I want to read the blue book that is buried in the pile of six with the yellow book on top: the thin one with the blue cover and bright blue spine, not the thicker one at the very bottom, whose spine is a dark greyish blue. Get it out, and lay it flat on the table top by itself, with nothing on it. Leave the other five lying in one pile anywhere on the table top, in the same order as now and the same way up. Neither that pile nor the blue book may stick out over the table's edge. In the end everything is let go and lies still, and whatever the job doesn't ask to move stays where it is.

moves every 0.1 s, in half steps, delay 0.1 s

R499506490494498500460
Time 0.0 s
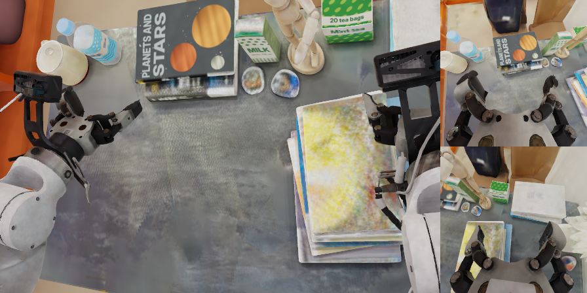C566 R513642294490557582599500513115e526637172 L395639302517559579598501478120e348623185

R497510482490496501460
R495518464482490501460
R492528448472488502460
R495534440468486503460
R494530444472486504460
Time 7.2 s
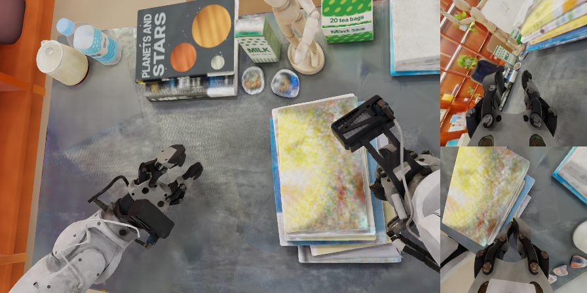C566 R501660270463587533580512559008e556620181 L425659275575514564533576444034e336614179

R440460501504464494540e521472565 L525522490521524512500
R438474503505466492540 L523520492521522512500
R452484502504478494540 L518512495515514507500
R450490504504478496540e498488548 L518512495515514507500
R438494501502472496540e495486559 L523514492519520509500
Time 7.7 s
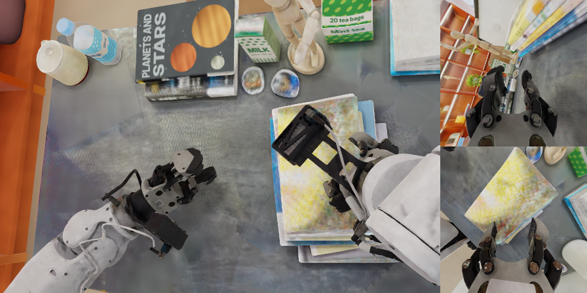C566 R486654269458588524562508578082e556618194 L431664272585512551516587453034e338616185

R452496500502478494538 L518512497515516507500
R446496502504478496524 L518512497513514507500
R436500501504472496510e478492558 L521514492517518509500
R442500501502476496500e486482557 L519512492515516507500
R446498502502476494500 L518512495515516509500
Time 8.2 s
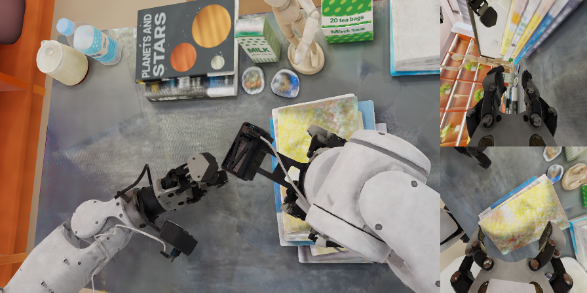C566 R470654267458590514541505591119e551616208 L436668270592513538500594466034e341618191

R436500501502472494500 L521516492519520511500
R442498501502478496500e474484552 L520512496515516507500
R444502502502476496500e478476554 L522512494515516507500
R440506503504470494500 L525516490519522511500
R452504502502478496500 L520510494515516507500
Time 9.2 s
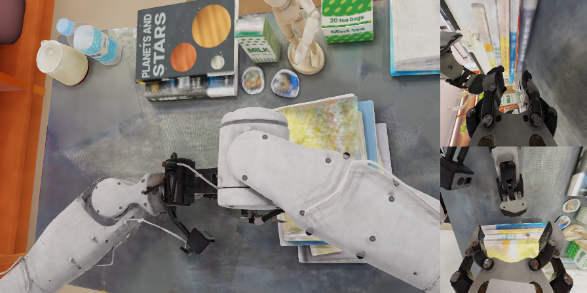C566 R448665266463593497495502600119e538610227 L448676267597521513479598495034e348621202

R502532504500492498500e501480516 L520504500504504502500
R504528506502492498500 L514502501
R508528505502494498500 L512500501
R504520504 L510500499502502500500
R502518502500498498500 L508500501
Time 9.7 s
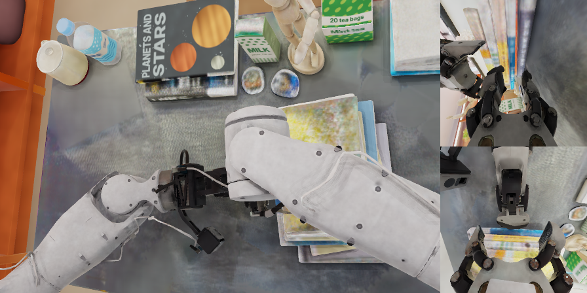C566 R449671267464593495489502599119e537609229 L451677266597522512478598498034e350622204

R502514500e501488508 L506500502
R500512500500496500500e503486510 L506500500
R504510506 L504498500
R507514508 L504498500
R504510506502498500500 L504498500e495494508
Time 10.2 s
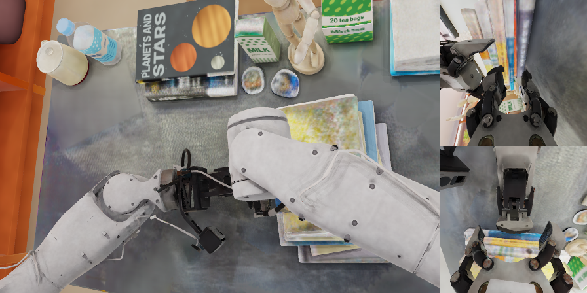C566 R449675267465593493487502599119e537608230 L451677267597522511478598499034e351622205

R504506502 L504498500e495494508
hold
hold
hold
hold
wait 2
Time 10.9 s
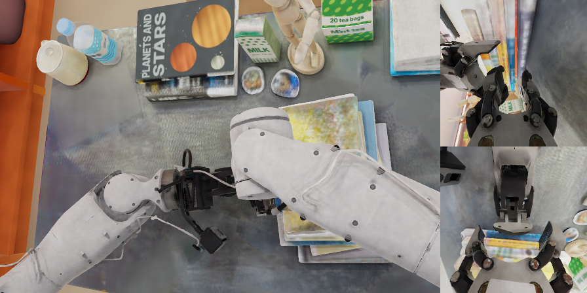C566 R449676267465593493486501599119e537608230 L452677267597522511478598499034e351622206

hold
hold
R506502502
R514502501500502500500 L502500500
R528504502 L512502501
R538502503 L522504502
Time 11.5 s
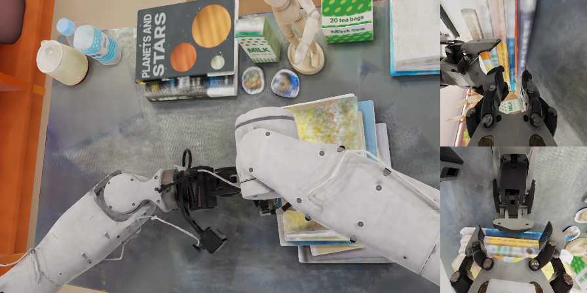C566 R451676267464593494486501599120e539607229 L452677267597522511478598499034e351622206

R544504505 L532506501
R546506504 L534506501
R538508503 L526504500
R530508504 L522502500
R522508502 L520502502e509498517
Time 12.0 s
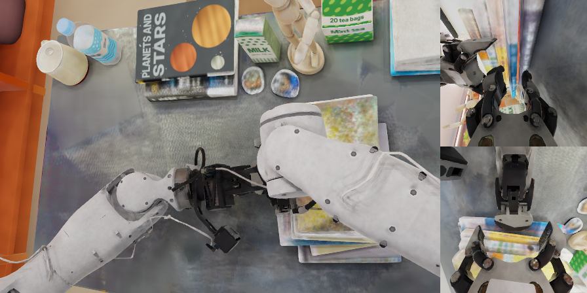C566 R458675267463593494486501599120e544606227 L459678267597522511479598499034e355623208

R522508502 L520502500e507498517
R520508502 L516502499
R520510502 L512502499
R518510501 L514500501
R516510501 L516502501
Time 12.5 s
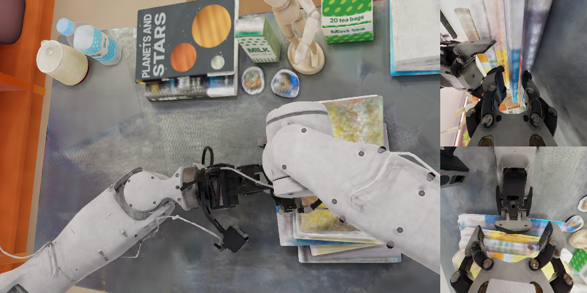C566 R459675267463593494486501599120e545606226 L462678268597521511479598499034e356623210

R514510501 L512502499
R514510501e504490506 L506502500500502500466
R514510501e504490506 L502502500500502500466
R514510501 L502500500500502500479
R514508501 L502498500500500500483
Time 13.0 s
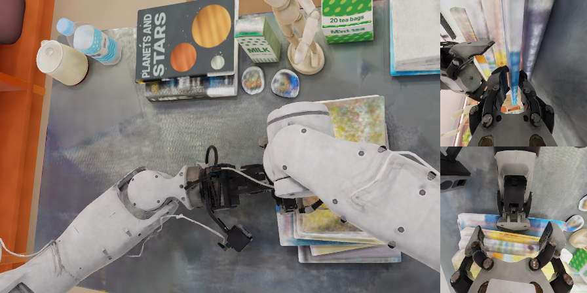C566 R459675267463593494486501599120e546605227 L464679268597522511478598499018e357624210

R514508501 L502498500500500500483
R512508501 L502498500500500500483
R512508501
R512508501
R512508501
R512508501
R512508501
R512508501
R512508501
R512508501
R512508501
R512508501
R512508501
R512508501
R512508501
R508508501 L496498500
R506508502500498496500 L490498499500500496490
R500506500500492496500 L472496498502500494490
R494502500500488496500 L456498499502500494490
R494498502500492498500 L440500501500500494490
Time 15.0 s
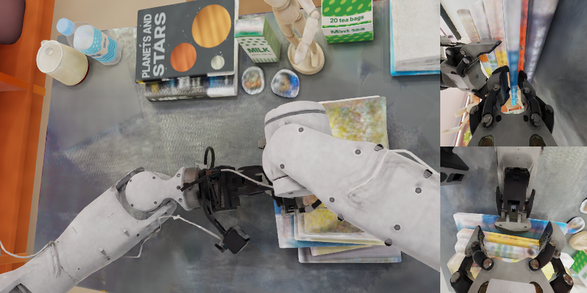C566 R458675267464593491480502598120e545604227 L461676266598517510483599500016e356623209

R498498506502494498500 L430500504500498494490
R504502506 L424502506500496496490
R504502504e501484512 L424500504500496498490
R506502504e501482512 L424498504500498498490
R508502505 L426496504502498496490
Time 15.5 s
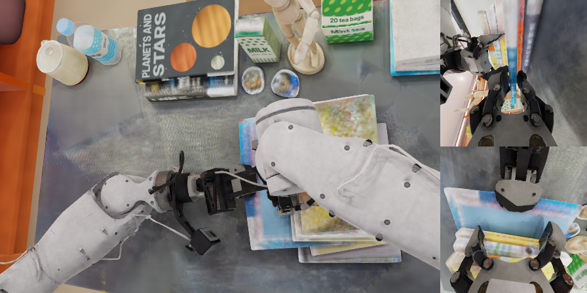C566 R458675267465593491477501597120e544603229 L449675266599513510487599499015e350621207

R500500500 L500500500500500500490
R500500500500500500500 L500500500500500500490
L511480493501504490490
L490498495
L494504498
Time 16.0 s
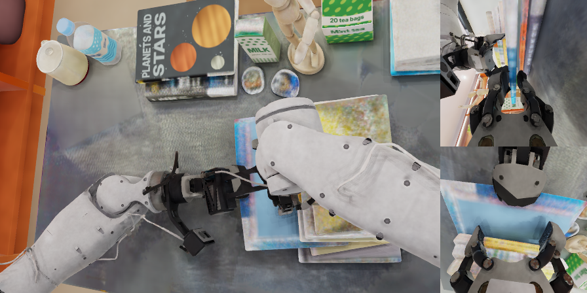C566 R458675267465593491477501597121e544602230 L446673265599508509492600500015e349621206

L496502500
L496502500
L496504500
L496502500
hold
hold
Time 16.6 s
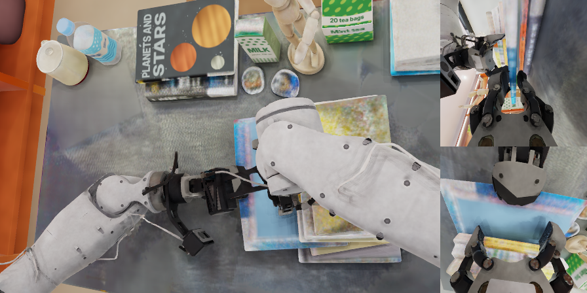C566 R458675267465593491477501597121e544602230 L446673265599508509492600500015e349620206

L498510500499498510490
L498518500497498518490
L498524500498498520490
L498526498497500518490
L498522498499500512490
L500516498498500506518
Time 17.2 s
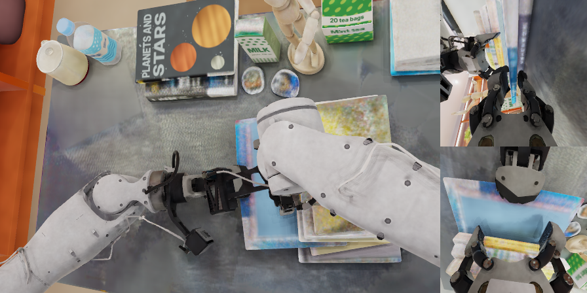C566 R458675267465593491478501597121e544602230 L446676265597521509479598500016e347619206

L500514496498500504518
L506510498498500502515
L514506499
L514504499
L514504497
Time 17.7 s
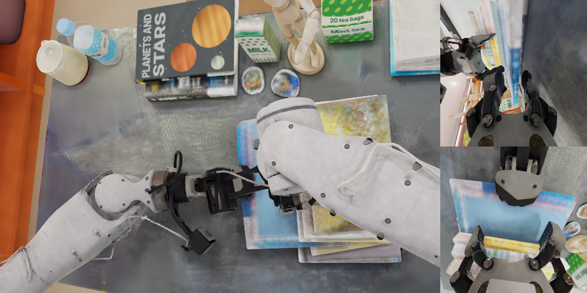C566 R458675267465593491478501597121e544602230 L447678265597522509478597499033e347619207

L516504499
L518502497
L512502497498498500466
L508504497498500500466
L506504496500500500479
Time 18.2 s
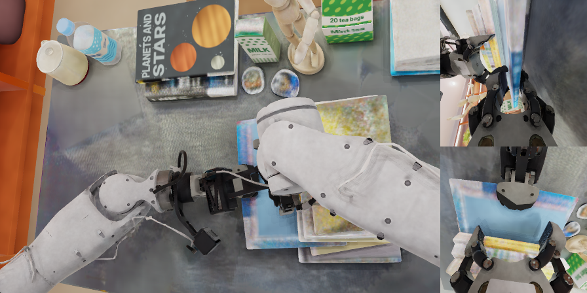C566 R458675267465593491478501597121e544602230 L449678266597523509477597499018e348620207

L506502496500500500483
L506502496498500500483
L506504496498500500483
L504504496
L504502496
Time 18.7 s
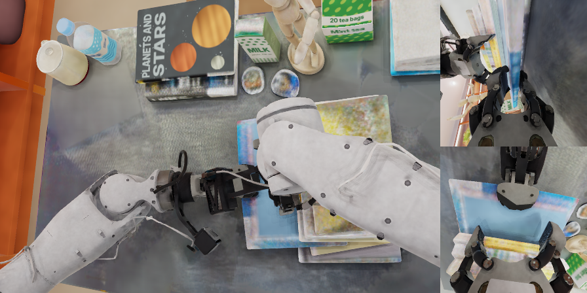C566 R458675267465593491478501597121e544602230 L449678266597522510478597499017e348619207

L504502496
L504502496
L502502496
L502504496
L502504496
L502502496
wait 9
L496500498
L490500497
L476496496
L464494497500500498490
L452492502
L444490504502498498490
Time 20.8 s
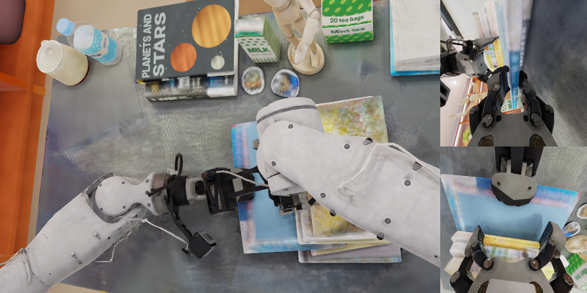C566 R458675267465593491477501597121e544602230 L445676264598520508480598498016e346618206

L440488507502498496490
R504502502 L438488507502498496490
R504504502 L439486509502498496490
R504502500 L439484511502496494490
R504502500 L443484511502496496490
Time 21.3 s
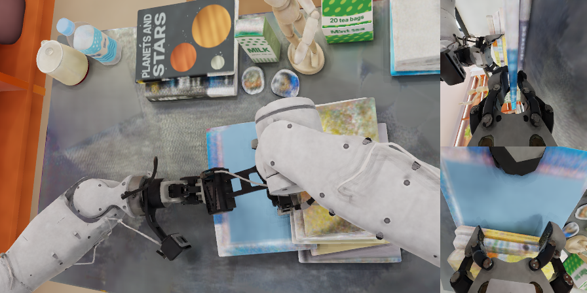C566 R457675267464593491477501597121e544602230 L433673262599515508485599499015e340615203

R504502500 L449486510502496498490
L459488511
L465492511
L473488512
L475492512
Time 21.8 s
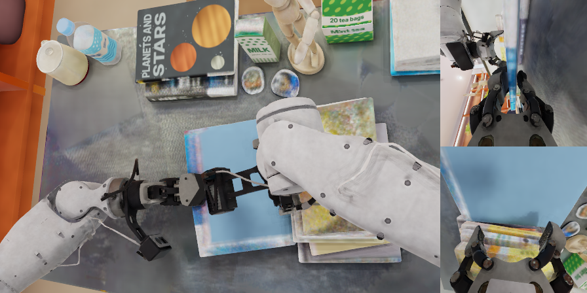C566 R458675267465593491478501597121e544602230 L424672262599515508485599498015e337612202

L477492512
L479490512
L485490511
L485490511
L483490509
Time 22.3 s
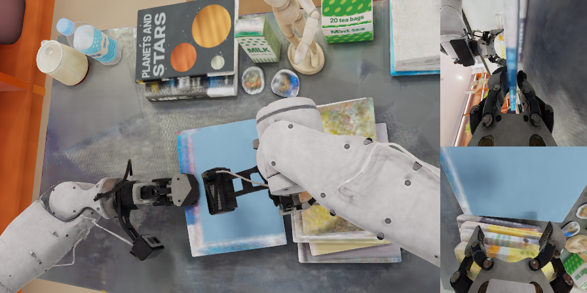C566 R458675267465593491478501597121e544602230 L421672262599515508485599498015e336611201

L481492512
L487492511
L493490513
L495490512
L495490512
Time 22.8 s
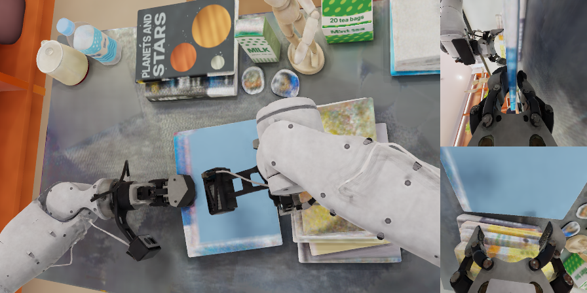C566 R458675267465593491478501597121e544602230 L420672262598515508485599498015e335611201

L495490512
L495490512
L495494508
L496496506
L498496504
hold
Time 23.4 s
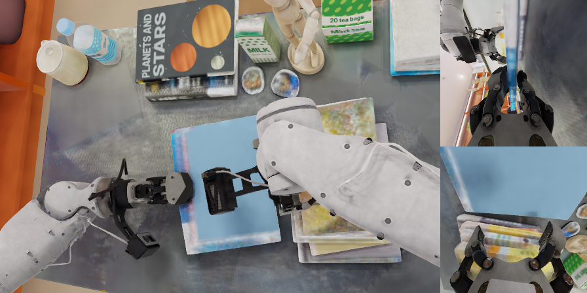C566 R458675267465593491478501597121e544602230 L419671263598514510486599499015e335610201

hold
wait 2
R496494500 L498504500
R494486500 L494510498500500504490
R492464499 L484522499499500510490
R488446497 L476530498497500514490
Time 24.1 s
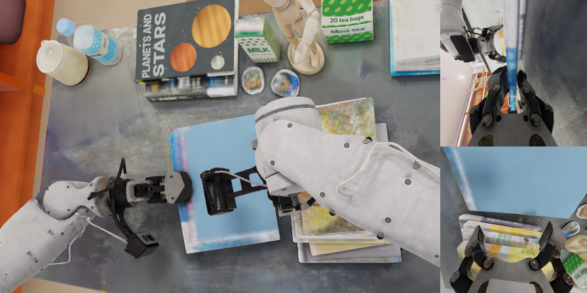C566 R457671266465593490477502597121e545600230 L417673263598518509482598499015e334609201

R492432495 L476534498498500522518
R497428492 L480534496498500526518
R500446496 L490520495497502518514
R502446494 L492520495498502522500
R503436488 L490524497497500532500
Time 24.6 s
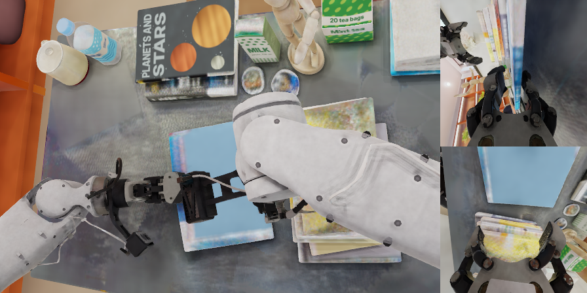C566 R456656263465593490477502597121e547594232 L413680263592539509461592497031e331605201

R500450494e513458511 L494514494498500524500
R500468500e509460509 L493508492498502524506
R506474498 L487514493497502534506
R504482500 L482508495497502538500
R502494502 L480504496497500538500
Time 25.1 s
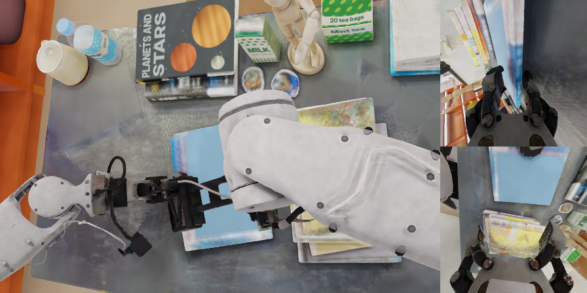C566 R456648262465593490477501597121e549588234 L410682263579561508439579495037e327600202

L471502494498500530500
Re502478506 L467500493500502520500
Re503476508 L461488493499502512500
L461474493
L461456495500500502540
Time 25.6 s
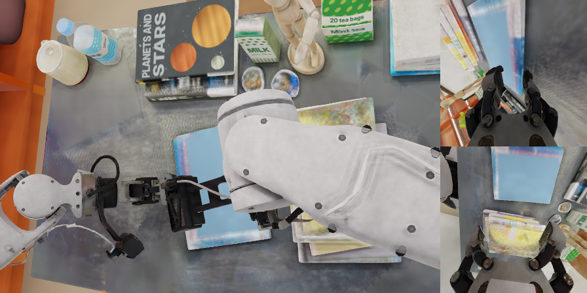C566 R457648262465593491477501597121e549585234 L402678262569572507428569495043e322591201

L465442495500500502540
L471448494498500502540
L476454496498500502531
Re500484504 L478458496500500502519
Re500484504 L480464498500500504508
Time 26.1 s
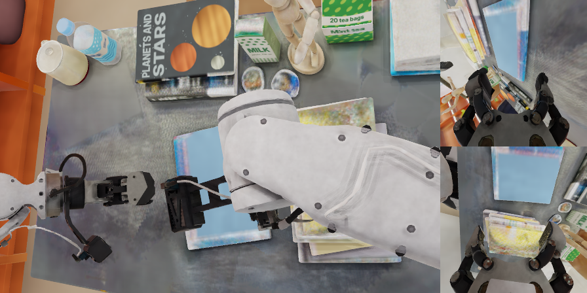C566 R456648262464593490477501597121e549585234 L396665262569572507428569495098e318581199

L484472497
L488478497
L490486497
L490490497
L490490499
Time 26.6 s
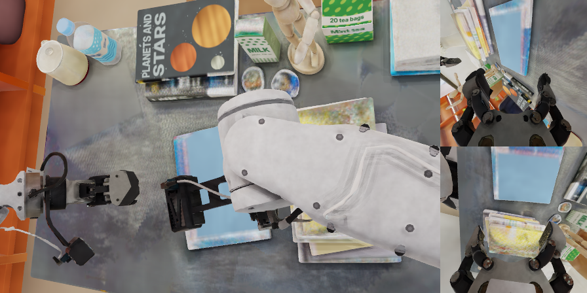C566 R457648262465593491477501597121e549584235 L394659262568573507428569495099e317575197

L490490499
L492492499
L492492497
L492494499
L494498498
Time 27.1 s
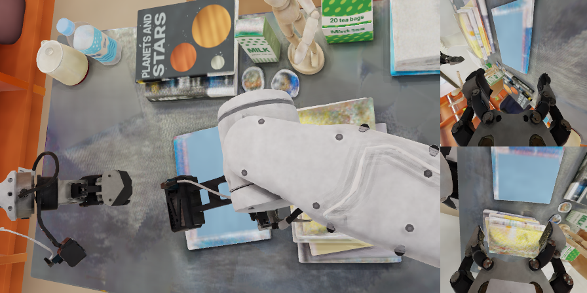C566 R457648262465593491477501597121e549583235 L393655262568573507427569495099e316572197

Re500490502 L496502498
Re500490502 L496504498
L496506498
L496506498
L496504498
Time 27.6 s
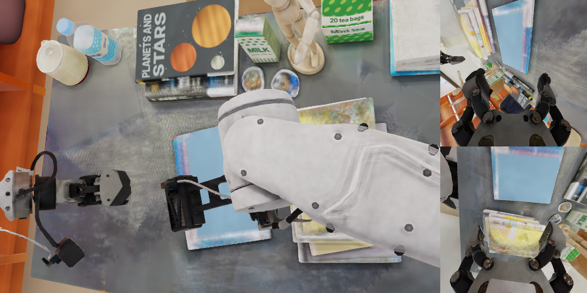C566 R457648262465593491477501597121e549582235 L393655261568573507427568495099e316572197

L496504498
L498504498
hold
hold
hold
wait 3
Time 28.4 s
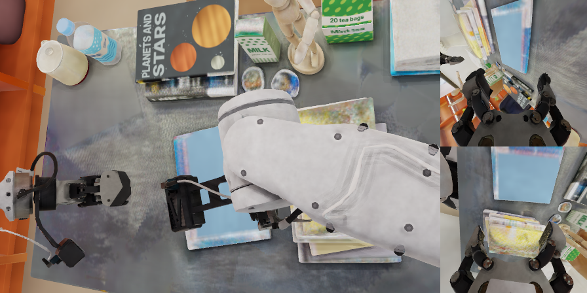C566 R457648262465593491477501597121e549582235 L393656261568573507427568495099e316572197

hold
hold
hold
hold
hold
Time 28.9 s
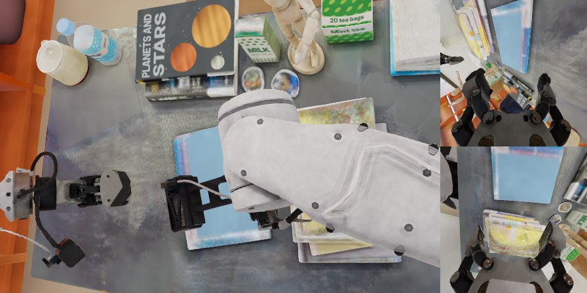C566 R457648262465593491477501597121e549582235 L393656261568573507427568495099e316572197

hold
hold
hold
hold
hold
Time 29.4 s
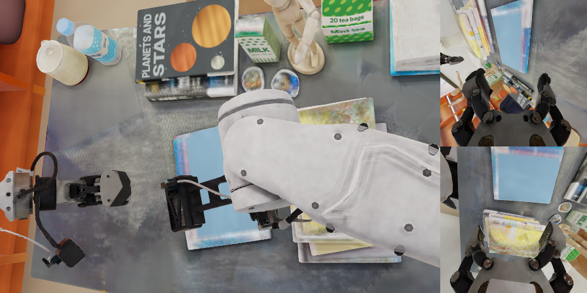C566 R457648262465593491477501597121e549582235 L393656261568573507427568495099e316572197

done
